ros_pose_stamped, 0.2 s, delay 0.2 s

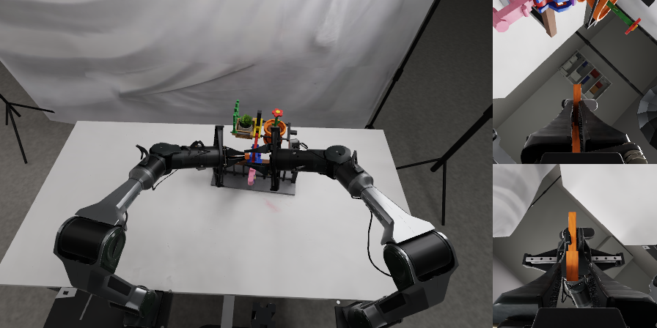R 333 28 321, 20 94 -27, -72 -5 -69, 30. L 360 50 297, 33 -89 -30, 72 3 69, 7. Camera -98 10 910, 57 4 -82, 6 -100 0
right_pose: {position: {x: 0.3332, y: 0.0284, z: 0.3209}, orientation: {x: -0.703, y: 0.375, z: 0.169, w: 0.580}}
right_gripper: {position: 0.0304}
left_pose: {position: {x: 0.3600, y: 0.0499, z: 0.2966}, orientation: {x: 0.685, y: 0.425, z: -0.118, w: 0.580}}
left_gripper: {position: 0.0069}

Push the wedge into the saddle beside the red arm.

right_pose: {position: {x: 0.3355, y: 0.0332, z: 0.3213}, orientation: {x: -0.702, y: 0.374, z: 0.166, w: 0.583}}
left_pose: {position: {x: 0.3598, y: 0.0499, z: 0.2961}, orientation: {x: 0.685, y: 0.425, z: -0.118, w: 0.580}}
left_gripper: {position: 0.0000}
